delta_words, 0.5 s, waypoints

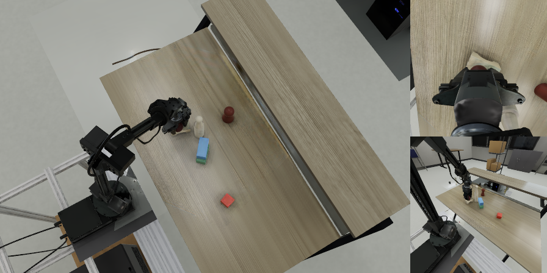R -76 1050 353, -2 100 -1, 77 2 64, 32. Camera 1105, 1 96 29, 100 -1 0

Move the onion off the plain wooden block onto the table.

R left 39 down 14 away 81 tipaway 1 tipright 1 close 32
